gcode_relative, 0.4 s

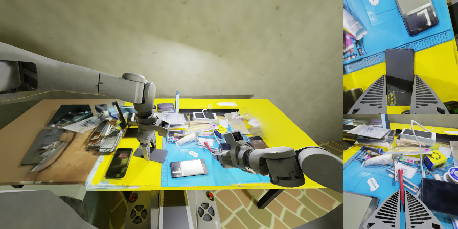R 177 -202 23, 65 17 -74, 26 -97 0, 9. L 200 108 15, 0 0 -100, -95 31 0, 70. Base. Camera -232 24 575, 79 -3 -61, -3 -100 1

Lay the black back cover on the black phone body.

T1 G91 G1 X1.0 Y-0.2 Z29.3 A0.0 B0.1 C2.0 S2.8
T2 G91 G1 X-3.2 Y-0.9 Z20.5 A0.1 B0.3 C0.0 S64.4
